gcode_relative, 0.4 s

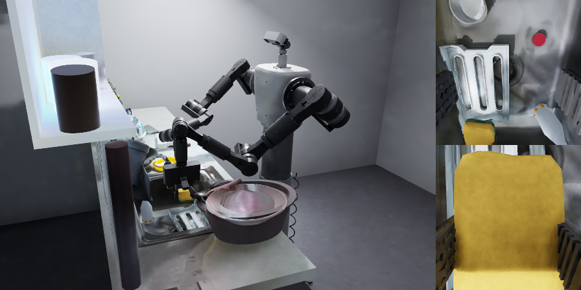R 547 121 122, 2 40 -92, 100 -1 2, 55. L 604 313 216, 1 0 -100, 100 2 1, 70. Camera 951 1675 948, -32 -88 -34, -94 35 0

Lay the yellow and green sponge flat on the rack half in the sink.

T1 G91 G1 X-7.6 Y11.7 Z-56.5 A0.1 B0.1 C-8.4 S43.0
T2 G91 G1 X0.0 Y0.0 Z0.0 A0.0 B0.0 C0.0 S69.7
